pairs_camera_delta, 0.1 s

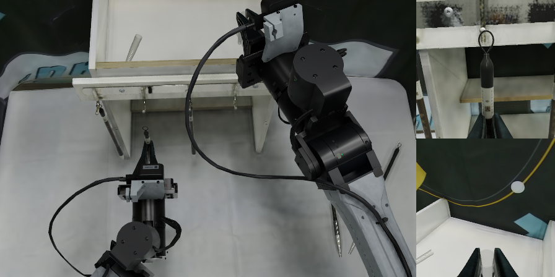R 55 -174 694, -43 -80 42, 90 -40 18, 12. L -109 19 859, -4 -96 27, 100 -3 5, 7. Camera 1058, 0 -39 -92

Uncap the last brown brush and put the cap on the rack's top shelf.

R: position x=+2 y=-10 z=+4 rotation rx=+0.4 ry=+0.7 rz=+0.1 grip=-12 | L: position x=+0 y=-7 z=-5 rotation rx=+0.6 ry=+1.0 rz=-0.2 grip=-7
